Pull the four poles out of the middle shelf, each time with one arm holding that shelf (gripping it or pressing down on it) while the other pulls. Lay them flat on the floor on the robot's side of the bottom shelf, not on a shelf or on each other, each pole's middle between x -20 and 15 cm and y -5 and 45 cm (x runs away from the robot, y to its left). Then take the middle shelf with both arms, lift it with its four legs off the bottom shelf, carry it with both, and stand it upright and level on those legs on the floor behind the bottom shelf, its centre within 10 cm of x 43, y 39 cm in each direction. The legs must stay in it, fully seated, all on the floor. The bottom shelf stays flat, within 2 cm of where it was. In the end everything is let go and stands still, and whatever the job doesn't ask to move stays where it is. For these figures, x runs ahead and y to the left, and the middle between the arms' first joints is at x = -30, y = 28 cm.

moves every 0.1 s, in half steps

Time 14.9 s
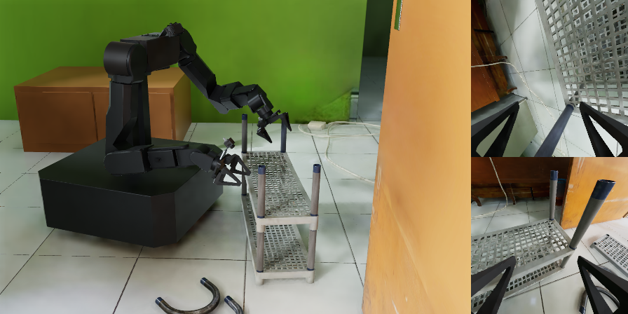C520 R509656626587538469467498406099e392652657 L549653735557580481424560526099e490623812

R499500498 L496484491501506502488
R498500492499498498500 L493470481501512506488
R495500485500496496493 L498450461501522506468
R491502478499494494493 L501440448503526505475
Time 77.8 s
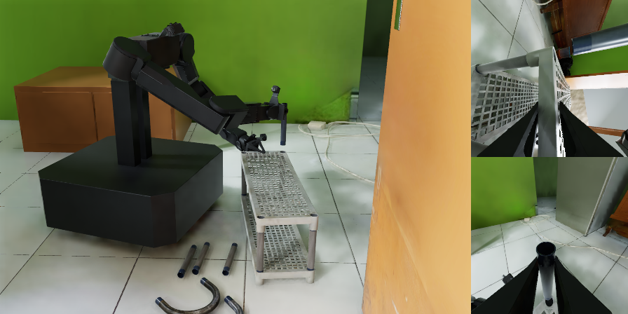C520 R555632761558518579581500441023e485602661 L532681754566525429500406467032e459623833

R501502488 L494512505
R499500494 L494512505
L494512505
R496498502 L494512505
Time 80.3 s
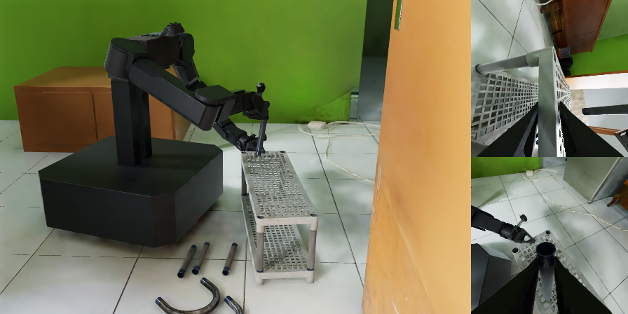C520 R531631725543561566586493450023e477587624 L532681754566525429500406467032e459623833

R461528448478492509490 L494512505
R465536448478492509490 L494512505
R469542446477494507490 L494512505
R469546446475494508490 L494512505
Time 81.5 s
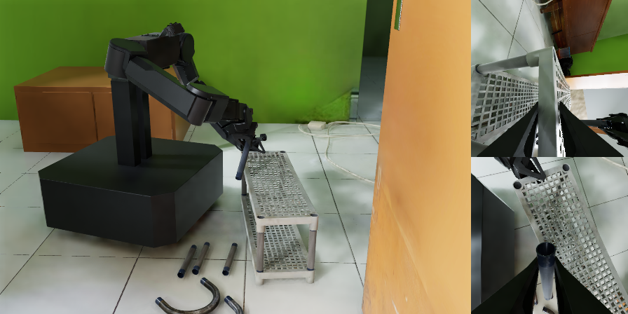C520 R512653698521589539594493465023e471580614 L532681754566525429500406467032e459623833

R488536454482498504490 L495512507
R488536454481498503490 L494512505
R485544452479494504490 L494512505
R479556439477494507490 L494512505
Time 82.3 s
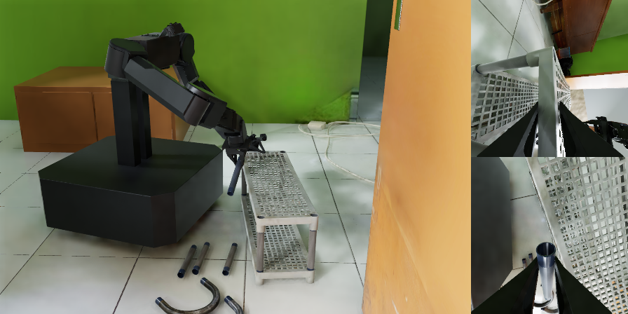C520 R504667683512597520596494473023e470580613 L532681754566525429500406467032e459623833

R487550460484500504490 L494512505
R485554465487500504490 L494512505
R481564462485498505490 L494512505
R479578453481498507490 L494512505
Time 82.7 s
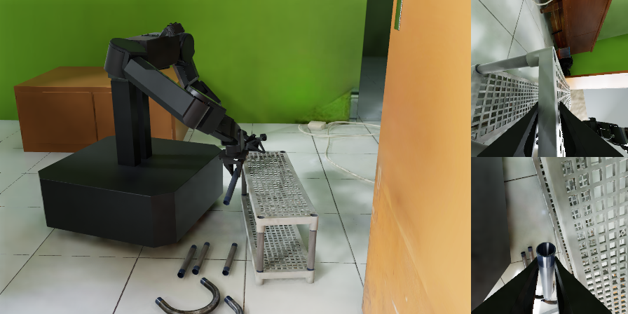C520 R500677677508599511597495474023e470583614 L532681754566525429500406467032e459623833

R483556470487498504490 L494512505
R487554475488498504490e492540506 L494512505
R487562478488494504490e489548510 L494512505
R479580472487500506490 L494512505
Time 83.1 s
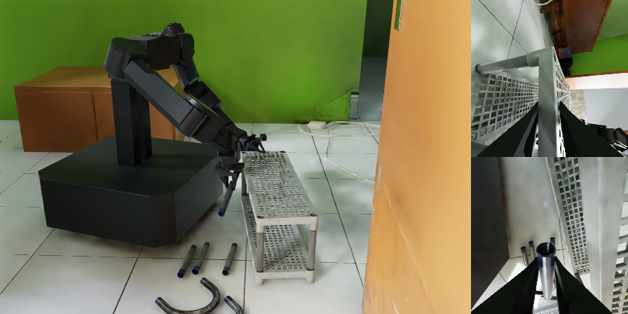C520 R495688672504600504597497477023e468590615 L532681754566525429500406467032e459623833

R491556478488500504490 L494512505
R496552479489496501490 L494512505
R490564480487494502490e494544519 L494512505
R476582474485496505490e488558521 L494512505
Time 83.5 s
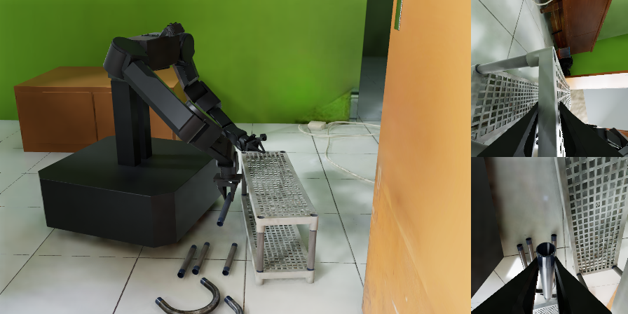C520 R493698667502600497598497479023e468596617 L532681754566525429500406467032e459623833

R479562486491500504490 L494512505
R498552487492498502490 L494512505
R504560485489496501490 L494512505
R497578477485496501490e496552536 L494512505
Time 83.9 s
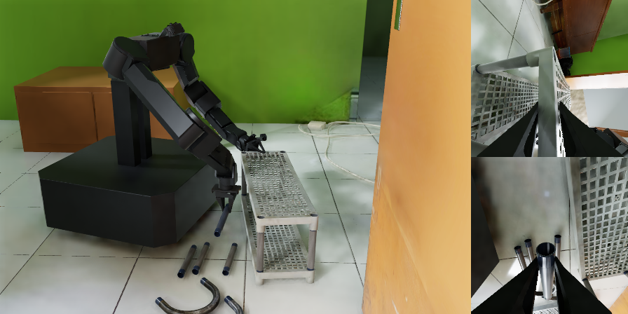C520 R492709665501600493598497480023e467603621 L532681754566525429500406467032e459623833

R482562482488496504490e487548522 L494512505
R483562488494502505490 L494512505
R502564490492498502490 L494512505
R510568484487498500490 L494512505
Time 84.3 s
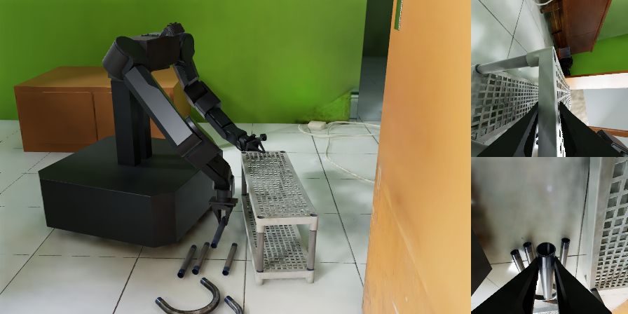C520 R489720663498599489598500480023e465612626 L532681754566525429500406467032e459623833

R499568489489498501490 L494512505
R487564488490496503490e489546541 L494512505
R496552487490496503490e489540537 L494512505
R503542492 L494512505
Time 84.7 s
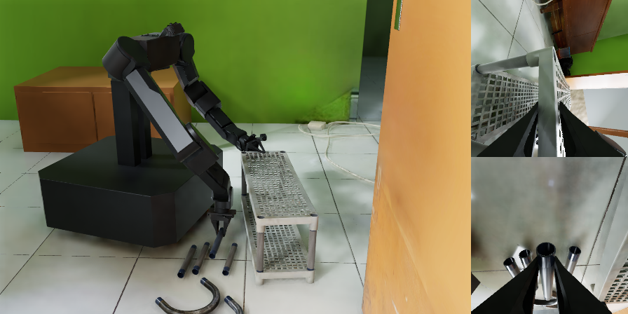C520 R486730662496599485598502482023e464618632 L532681754566525429500406467032e459623833

R512530496 L494512505
R510524497495500498490 L494512505
R503524496 L494512505
R499522498 L494512505
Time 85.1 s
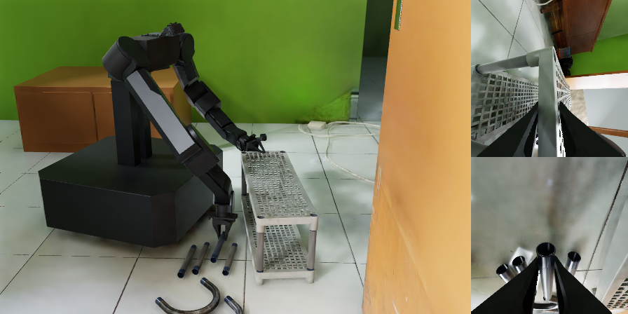C520 R488735661496599485598501481023e464621637 L532681754566525429500406467032e459623833

R499520498 L494512505
R501520497496496500490 L494512505
R502522499496496500490 L494512505
R500518500 L494512505
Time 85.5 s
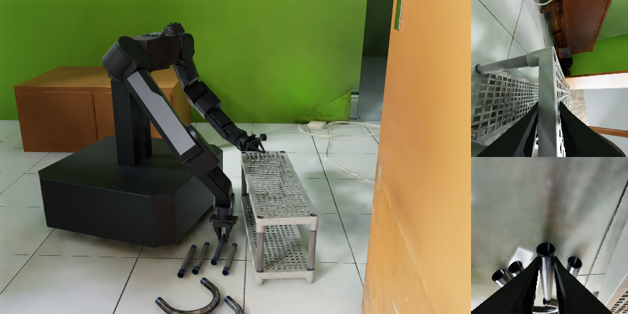C520 R488737662497599485598500481023e465622640 L532681754566525429500406467032e459623833

R499512498 L495512507
R498506496 L494512505
R499506498e493508504 L494512505
R499506498 L494512505
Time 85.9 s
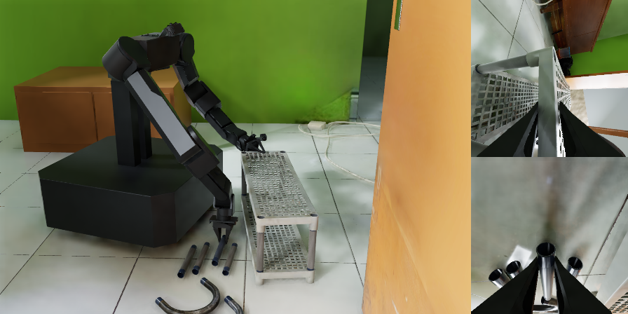C520 R488738661497599483598500483023e464623640 L532681754566525429500406467032e459623833

R496506502 L494512505
L494512505
R504500500 L494512505
R504500503 L494512505
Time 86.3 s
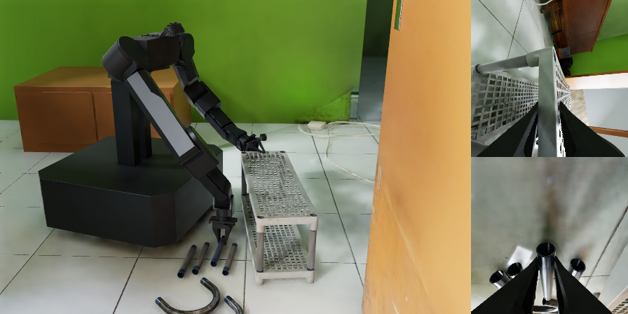C520 R488739661497598483598500482023e464624641 L532681754566525429500406467032e459623833

L494512505
L494512505
L494512505
L494512505
R500500500500500500514 L494512505
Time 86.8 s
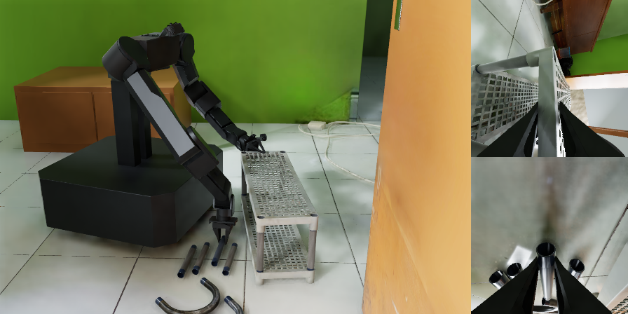C520 R488739661497598483598500483023e464624641 L532681754566525429500406467032e459623833

R499500498500500500510 L494512505
R499500498500500500509 L494512505
L494512505
L494512505
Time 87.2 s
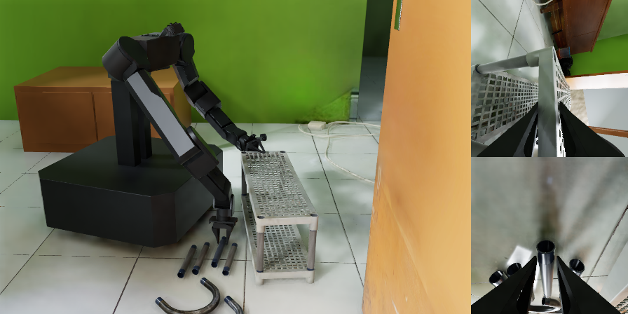C520 R488739661497598483599500483031e464624640 L532681754566525429500406467032e459623833

L494512505
R500478500 L494512505
R500454500 L494512505
R504420504504498491500 L494512505
R520394499505496479500 L494512505
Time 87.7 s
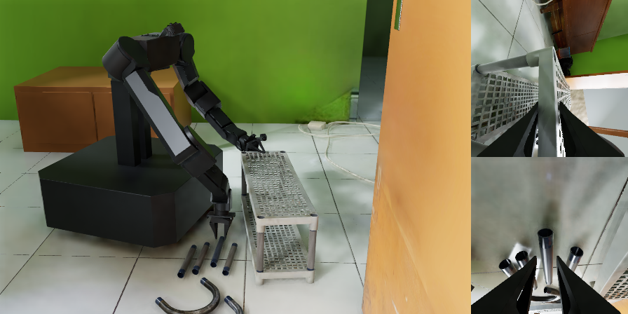C520 R486733660498598479599499483031e462621634 L532681754566525429500406467032e459623833

R522384500508492476509 L494512505
R517390507509488473509 L494512505
R516396510509488469513 L494512505
R520398504507488465509 L494512505
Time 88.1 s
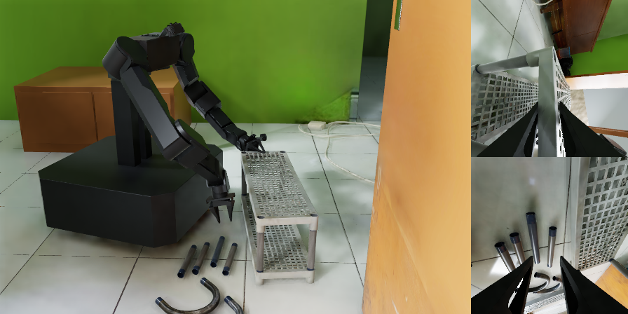C520 R491713658518597481597479487042e458611617 L532681754566525429500406467032e459623833

R520406499506488463513 L494512505
R519412497506490463509 L494512505
R515422499505490466510 L494512505
R513430500504490464506 L494512505
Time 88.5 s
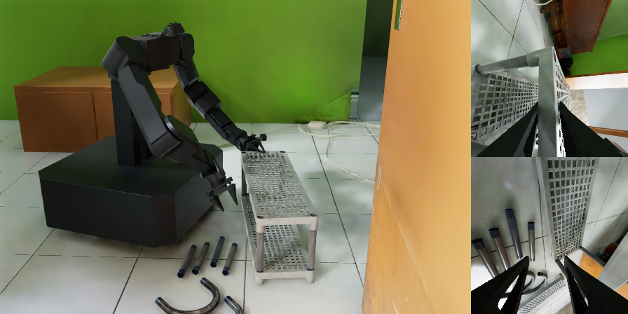C520 R497696656548586485587451494057e450605607 L532681754566525429500406467032e459623833

R513440503504490464500 L494512505
R506450504504490467500 L494512505
R502462504504490467500 L494512505
R496474504504490467500 L494512505
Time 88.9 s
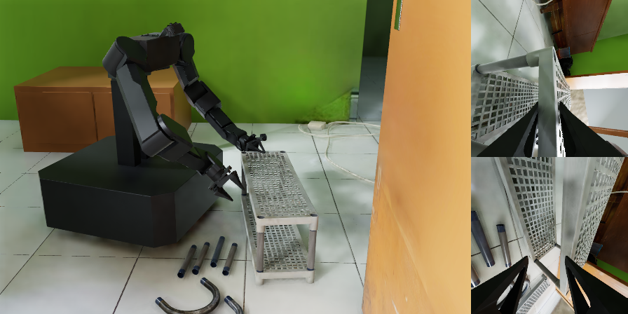C520 R503684656573568491568427499058e446604603 L532681754566525429500406467032e459623833

R487482504503492470500 L494512505
R491482504502492472500 L494512505
R500482500501492470500 L494512505
R505484497500492469500 L494512505
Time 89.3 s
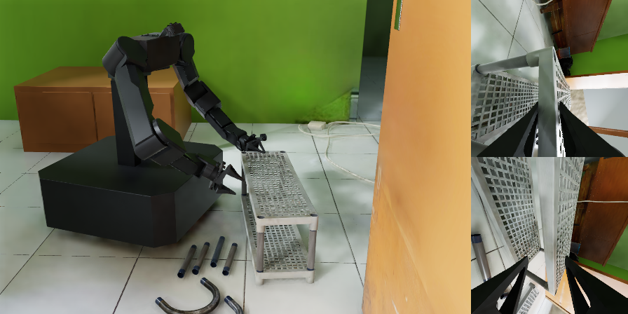C520 R505677659588547498547412501058e442607603 L532681754566525429500406467032e459623833

R504500487497496481500 L494512505
R505510484498500492500 L494512505
R513504489498500492500 L494512505
R511504495498498492500 L494512505
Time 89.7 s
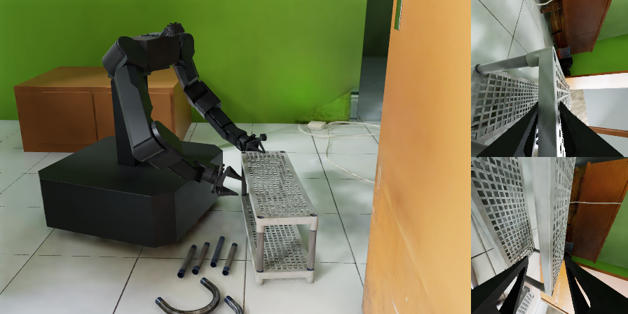C520 R506677657592539499539408502058e441609603 L532681754566525429500406467032e459623833

R512502501500498491500 L494512505
R511502504499498494500 L494512505
R506502504 L494512505
R504500503 L494512505
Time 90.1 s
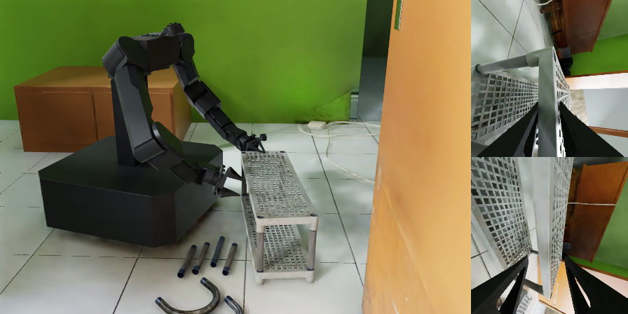C520 R507678657593536500536407503058e441610604 L532681754566525429500406467032e459623833

L494512505
L494512505
L494512505
L494512505
L494512505
L494512505
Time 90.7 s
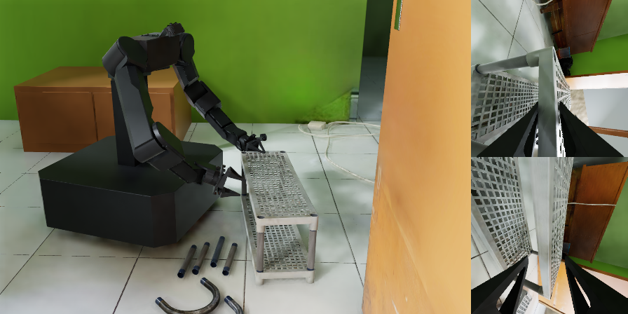C520 R508678658593536500535407503058e441610605 L532681754566525429500406467032e459623833

L494512505
L494512505
R518508500 L494512505
R530514501 L494512505
R528512497 L494512505
R523510493 L494512505
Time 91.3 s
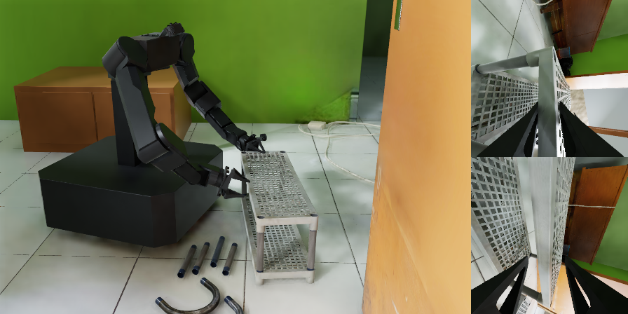C520 R511680659594535502535406504058e443611607 L532681754566525429500406467032e459623833

R521510489 L494512505
R522508491 L494512505
R520506495 L494512505
R515506495 L494512505
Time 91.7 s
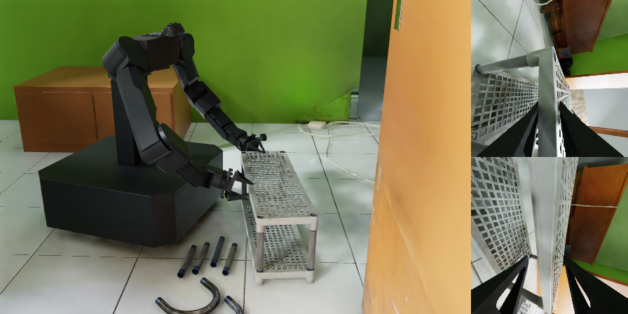C520 R515682659594535501535406504058e445612608 L532681754566525429500406467032e459623833

R511504495 L494512505
R513504494 L494512505
R514504493 L494512505
R513502494 L494512505
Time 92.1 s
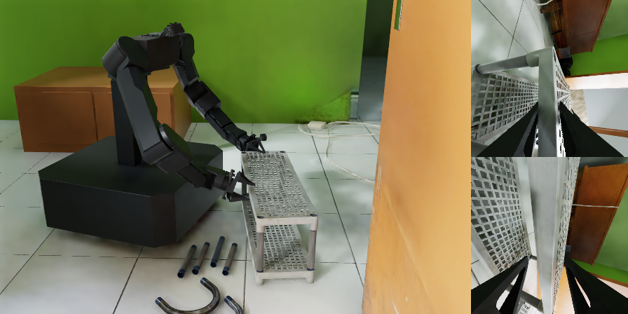C520 R516683659594535501535407504058e446613609 L532681754566525429500406467032e459623833

R508500494502502499494 L494512505
R506500495502502499494 L494512505
R505500493501502502489 L494512505
R503500496501502502489 L494512505
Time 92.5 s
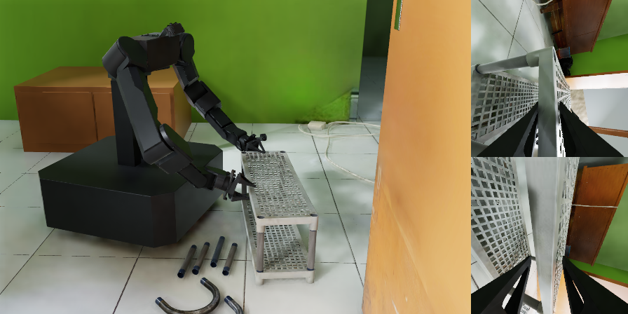C520 R517683658594535502535406504047e446613609 L532681754566525429500406467032e459623833

R503498496501502502489 L494512505
R503498496501502502489 L494512505
R503496496502502499489 L494512505
R499500498500502500489 L494512505
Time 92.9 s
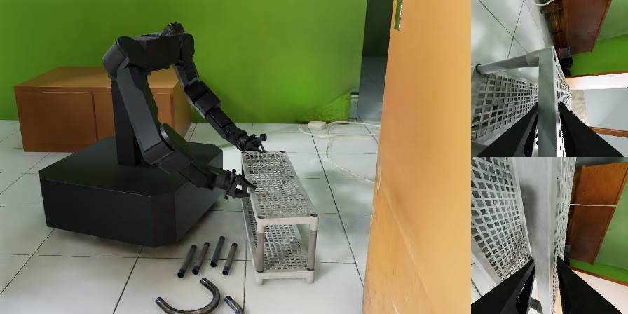C520 R518682658594534501534406502031e446613609 L532681754566525429500406467032e459623833

R496504497499502503489 L494512505
R496506497499500503489 L494512505
R496506497499500503494 L494512505
R496506497499500503494 L494512505
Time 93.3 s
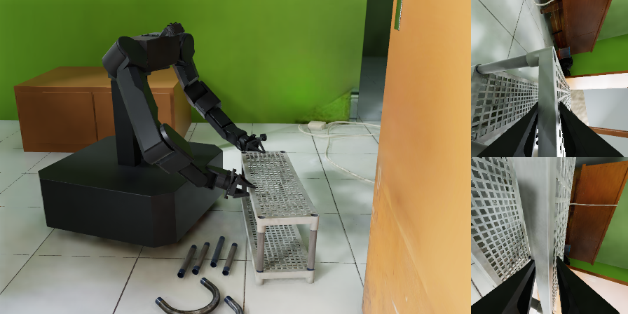C520 R518682658594534501534406502030e446613609 L533681754566525429500406467032e459623833

R498504496499500503494 L494512505
R498502496500500500505 L494512505
L494512505
L494512505
L494512505
L494512505
L494512505
L494512505
R503496501499500498490 L500502504503500501490
